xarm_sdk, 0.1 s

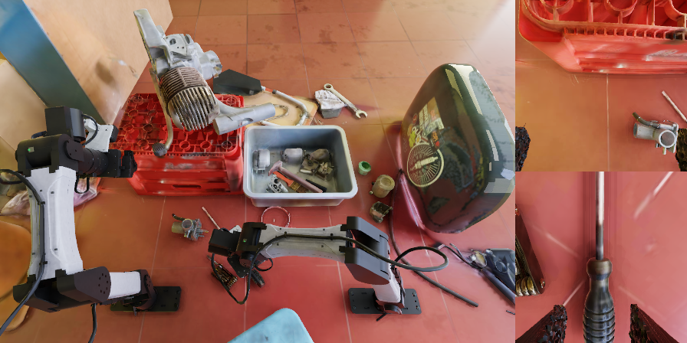R 96 51 67, 10 8 -99, 62 -78 0, 40. L 274 390 316, 48 -3 -88, 0 -100 3, 94. Camera -142 7 937, 54 2 -84, 1 -100 -1
right.set_servo_cartesian([96.4, 51.1, 66.7, 179.9, -7.5, 38.5])
right.set_gripper_position(365)
left.set_servo_cartesian([274.0, 390.2, 316.2, 178.3, -28.4, 0.6])
left.set_gripper_position(850)

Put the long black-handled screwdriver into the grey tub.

right.set_servo_cartesian([98.5, 55.8, 37.1, 180.2, -7.6, 38.5])
right.set_gripper_position(373)
left.set_servo_cartesian([274.0, 390.1, 316.4, 178.3, -28.4, 0.5])
